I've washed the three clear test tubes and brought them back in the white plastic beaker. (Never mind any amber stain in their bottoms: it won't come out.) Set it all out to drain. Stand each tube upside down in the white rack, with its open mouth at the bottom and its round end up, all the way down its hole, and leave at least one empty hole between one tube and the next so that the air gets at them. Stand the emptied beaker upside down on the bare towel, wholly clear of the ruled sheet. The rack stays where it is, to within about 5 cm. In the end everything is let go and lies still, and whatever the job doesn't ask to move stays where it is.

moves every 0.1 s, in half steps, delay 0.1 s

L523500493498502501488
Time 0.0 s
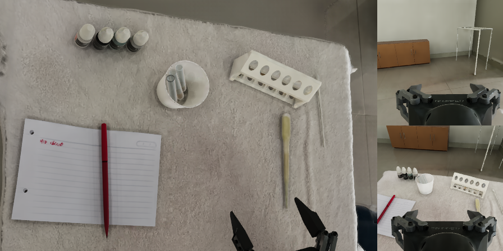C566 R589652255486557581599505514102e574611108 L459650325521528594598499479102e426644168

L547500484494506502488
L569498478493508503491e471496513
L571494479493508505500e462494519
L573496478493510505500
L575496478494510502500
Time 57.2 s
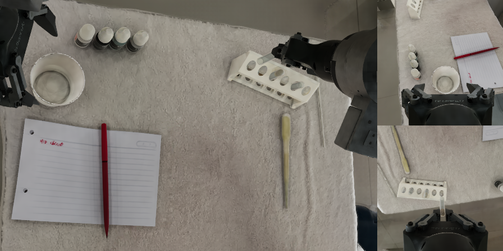C566 R599648307507593535403498524011e639565205 L519655293548587492482501402090e407560266

R499532496 L519526493
R497524499 L518536495e527500513
R498516501 L510532498e523492510
R499516503 L501524502
R499518503e497490508 L498516505
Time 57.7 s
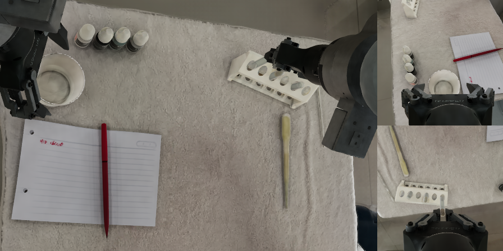C566 R600653306507594534403498524011e638566206 L522661291548587491482500402090e411560268

R498522501e498488507 L499516503
R500526500 L498512501498500501470e510488505
R500530500 L499506503500500500470e510480505
R499534496 L498486505500500500478
R497534497 L496472501500500500492
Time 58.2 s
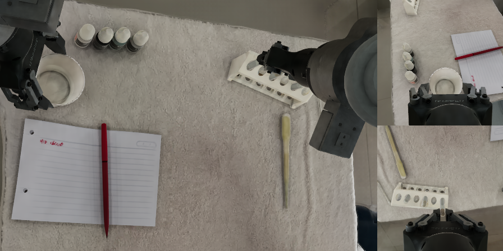C566 R600659307507594534403498524011e638565207 L522664292548587491482500402069e412558268

R497522499 L498466501500500500492
R497512499 L499468498500500500492
R498504501e498488505 L502474499e504468499
R498504501e498484507 L499480498e506466500
R500502500 L498486501
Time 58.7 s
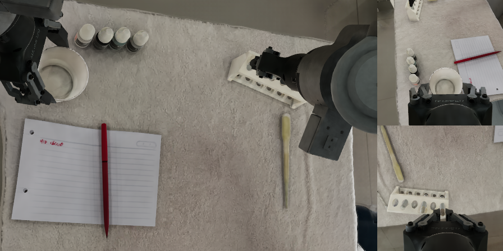C566 R600663306507594534403499524011e638565208 L522656292548587491482500402069e412553268

L499488498
R498502501 L499488498
R496502501 L499486496
R498502501 L499486498e508472499
L499490498e508476499
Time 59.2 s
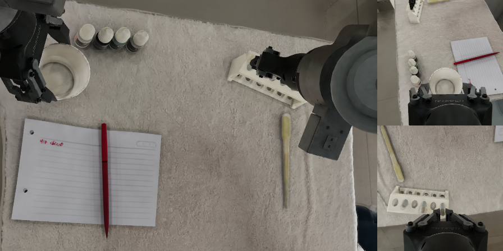C566 R599663307507594534403498524011e637564209 L522653292549587491482499402069e412549267

Re498490505
Re498490505 L499502498
hold
hold
hold
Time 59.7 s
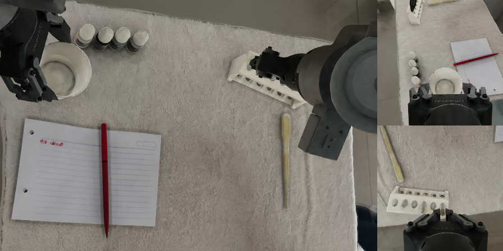C566 R599664307507594534403498524011e637563209 L522652292548587491482500402069e413547267

hold
hold
hold
hold
R498502501500500500514 L502492499493492494490
R498502501500500500509 L504484500487484488490
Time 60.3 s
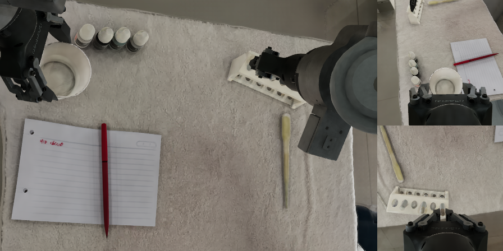C566 R599664307507594534403498524012e637563209 L522652292549587490483499402069e412548267

R499486498500500500506 L505478507483476483490
R501472497 L509474507481476479490
R503452501 L510476509479476480490
R501438502 L512476510478476481490e479514489
R489442500511494511540 L514476514478478481490e484512491
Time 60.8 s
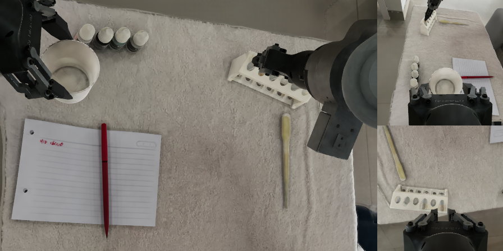C566 R599658306507594533403498525020e638562207 L525647292564576487501482402069e405553264

R479454495519488523540 L510480515478478481490
R478468483521488526540 L510482515476478481490
R473470480523488526533 L514480514476480481490
R469474480523486526521 L516476513476482481490
R468476478520486524510 L514478514474482482490
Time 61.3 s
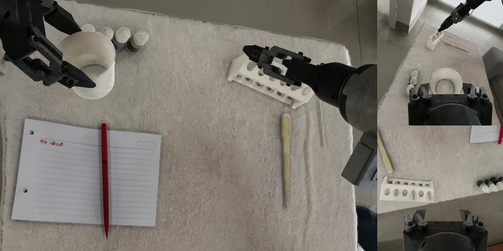C566 R592647305484586549404475512076e642562190 L529642294578560485514459410069e401559262

R468478478520488524500 L515480516473482480490
R467478481523488526500 L513482517471484481490
R468482478523488526500 L512482515472486483490
R467486476520488524500 L513480517472486483490
R468486478520488524500 L516480513469488482490
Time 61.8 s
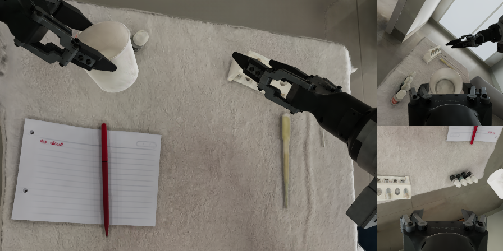C566 R582640302458567562412453492081e643563173 L532637296589542484517435426069e400567262

R466484479522488524500 L516484513469488482490
R468488478520490524500 L516484515470490484490
R469488480520488524500 L516484513469492482490
R469488482522488524500 L516482515469492482490
R470490484522490524500 L515486516468492482490
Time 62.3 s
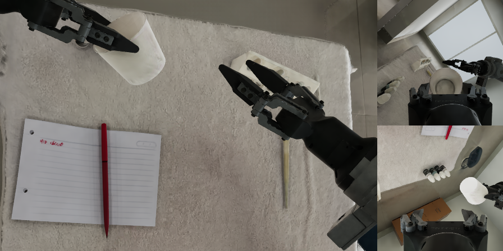C566 R571633298438540567428437471081e643562167 L537632298596521482509415449069e403575263

R466492483520490524500 L516482515468494482490
R466494485519488521500 L514486514471496485490e528516511
R479502489511492513500 L509492512483498489490e521502511
R483502494509496512500 L505496509486500492490
R481496495509496514500 L505492509485500493490
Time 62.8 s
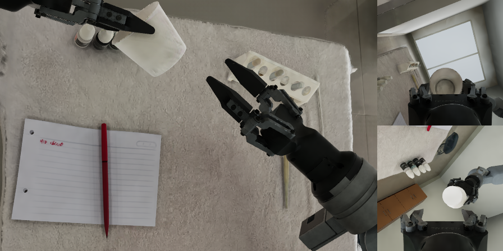C566 R563629296427516566443432454081e643564172 L541628300598504483499404471069e409580264

R481500495508494510500 L505494509485500493490
R486502497507496508500 L505492509489498494490
R489500498507496506500 L505494507492498495490e517492511
R489502498505496507500 L504494505492500495490e520488514
R490500502507498508500 L506498504492502497490
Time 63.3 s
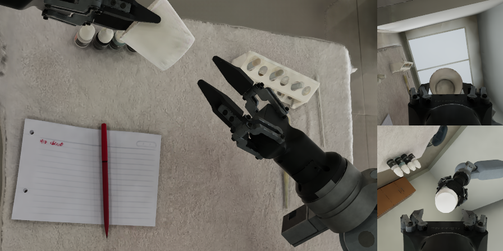C566 R559627295423504564451431446081e643566178 L543627301598495483492402483069e412582266

R488502502507496506500 L503496507490500495490
R490504502504496505500 L502498506492500497490
R496502501 Le511492506
R499504498 L501496504e508488505
hold
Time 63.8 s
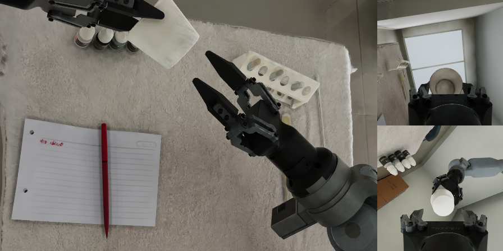C566 R557627296422498562455432442081e643567182 L543626302598492483490401488069e415581267

hold
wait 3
R483500511
R466498522
R455496528500500500500
R457492527
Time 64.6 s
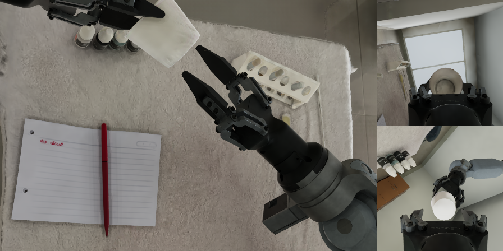C566 R553628298422499563455432443081e643568185 L543626302598492483490401488069e416580267

R469492520 Le512480508
R481494512 Le515476511
R492496507500502500467 L500502496
R497496503500502500467
R498496501500500500476
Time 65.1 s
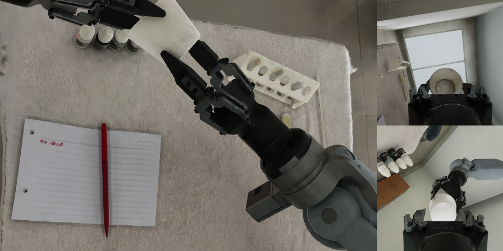C566 R548627301422499563454432443065e642569189 L543626302598492483490401488069e417578268

R499496503500500500492
R499496503500500500492
R501496502501500502492
L500502500500500500524
L500502500500500500524
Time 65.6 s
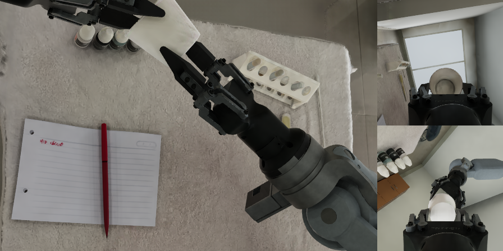C566 R548627302422499563455431443057e642569189 L543626302598492483490401488071e417578269

L500502500500500500519
L500500500500500500506
hold
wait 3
R510500492 L486500508
R521500483 L471500513
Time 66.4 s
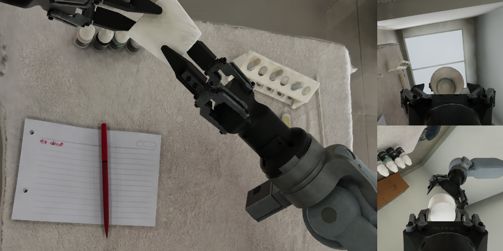C566 R548626301422498563455431443057e642569189 L543626302598492482490401488092e417578269

R532502477 L455504522
R532504473 L446504527
R526506477493500492490 L465502520
R519508482485500489490 L486502509e507484506
R520504484479502484490 Le514482508
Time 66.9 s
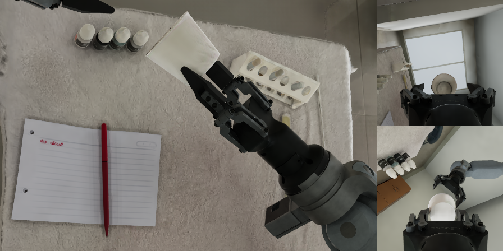C566 R555628296422505563452430447057e643566180 L534627307598492483490401488092e415577268

R524510480475502480490
R526508477474502478490
R524510478474502478490
R521510481474502478490
R521514481474502478490 Le511488506
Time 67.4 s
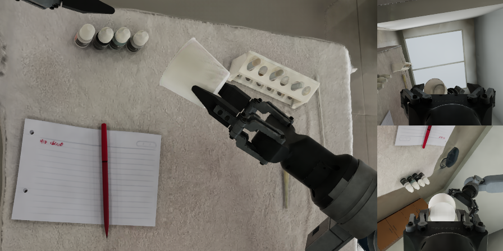C566 R561634290427534560439429465057e643563168 L534627306598492483490401488092e416575269

R521514481475504480490 Le511486506
R521516481474504478490
R521516481474504478490
R519514482476504477490
R519518482475504475490
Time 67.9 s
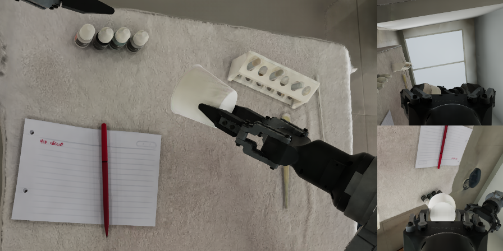C566 R568641285439562550424437485057e642562165 L534627306598493483490401488092e417574269

R515520484476504477490
R515520484476504477490
R516522481474506476490 Le510490505
R515522484475506475490 Le510490505
R516522485477504474490
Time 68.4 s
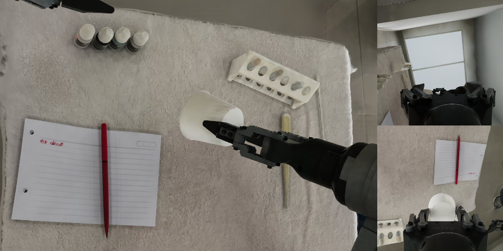C566 R574648279458584535412453504057e643563173 L534627306598492483490401488092e418573270

R515524484475504475490
R516524485477506474490e498512563
R518528487477506474490e495514566
R512528487479506478490
R509518495488504485490
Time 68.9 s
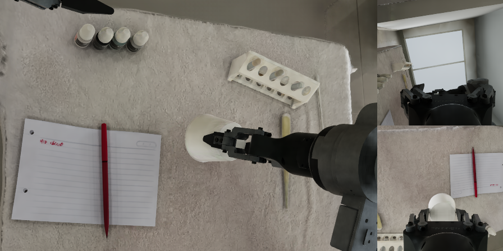C566 R579655273480596517404477518057e643564188 L534627306598493483490401488092e418572270

R509514495489504487490
R510516494488504485490
R507514497491502486490
R507512495491502488490
R506510498493502492490
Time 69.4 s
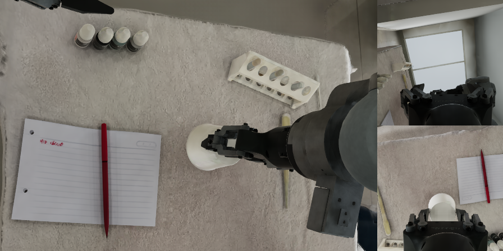C566 R581659271492599507403490523057e641564199 L534627306598492483490401488092e419572270

R504510500495502491490
R506512500494504490490e489480534
R503512497492502490490e489476538
R504506500495500493490
R505500502 Le508494503
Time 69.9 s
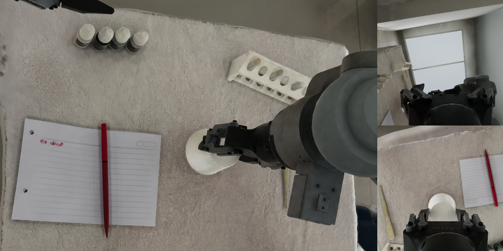C566 R582661271499600501403499525057e639562206 L534627306598492483490401488092e419572270

R504500500 Le508494503
hold
hold
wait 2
R503510501
R503522501
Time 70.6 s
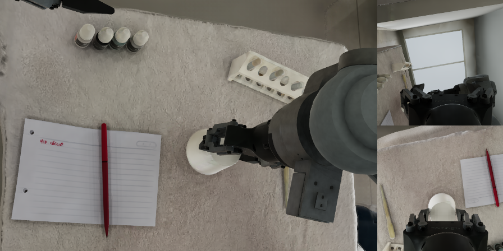C566 R583662271500600501403500525057e638561207 L534627306598493483490401488092e419571270

R499530498
R499530496
R499522496
R499516498e498490507
R497510499501500502526e498488507
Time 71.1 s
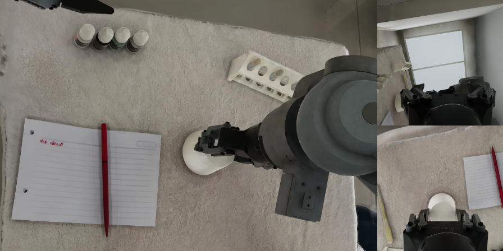C566 R583668271500600501403500525057e638563208 L534627306598493483490401488092e419571270

R501502502500500500526
R500500500500500500520
R498500501500500500505
hold
hold
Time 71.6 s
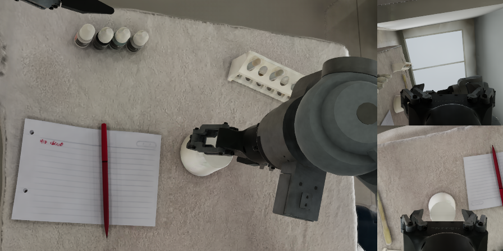C566 R583668271500600501403500525081e638561208 L534627306598492483490401488092e419571270

hold
R499476498
R500454500
R500420504
R500398504
R499406509
R500428506
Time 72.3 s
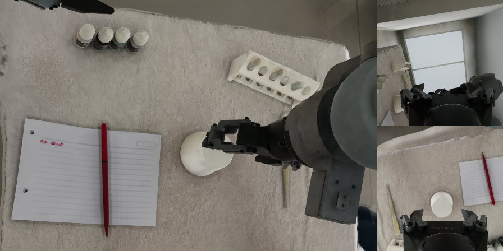C566 R583652270500600500403500525081e638556206 L534627306598492483490401488092e419571270

R501464502
R500486504e499484498
R499500498e498488501
hold
hold
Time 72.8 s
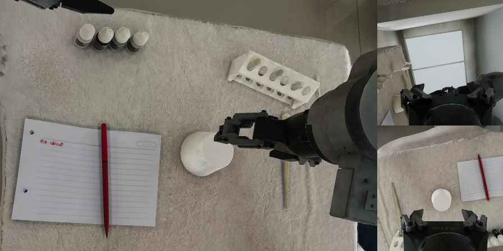C566 R583646271500600501403500525081e639553205 L534627306598492483490401488092e419571270

hold
hold
hold
hold
hold
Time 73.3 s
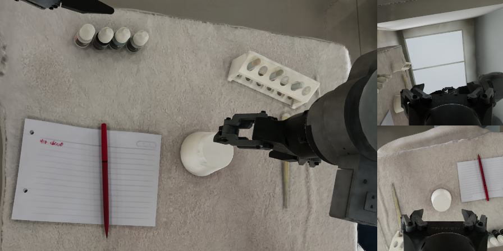C566 R583646271500600501403500525081e639553205 L534627306598492483490401488092e419571270

hold
hold
hold
hold
hold
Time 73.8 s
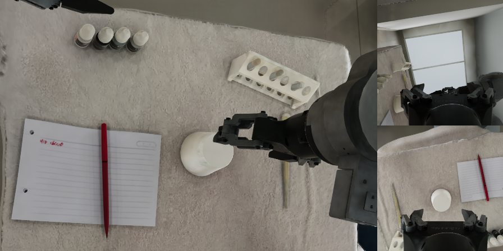C566 R583646271500600501403500525081e639553205 L534627306598492483490401488092e419571270

hold
hold
hold
hold
hold
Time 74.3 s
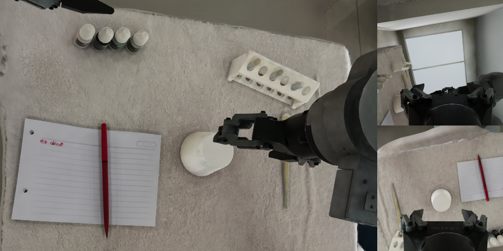C566 R583646271500600501403500525081e639553205 L534627306598492483490401488092e419571270

done
